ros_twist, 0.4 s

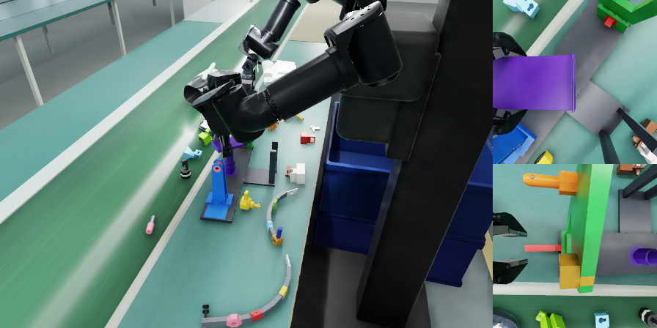R 390 -277 94, -3 26 -96, 99 11 0, 32. L 407 0 114, 0 0 -100, -68 74 0, 60. Camera 52 989 788, 21 -79 -57, -97 -26 0

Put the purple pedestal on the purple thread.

right_twist: {linear: {x: 0.000, y: 0.000, z: 0.000}, angular: {x: 0.00, y: 0.00, z: 0.00}}
right_gripper: {position: 0.032}
left_twist: {linear: {x: 0.016, y: -0.035, z: -0.002}, angular: {x: -0.01, y: 0.00, z: -1.39}}
left_gripper: {position: 0.048}
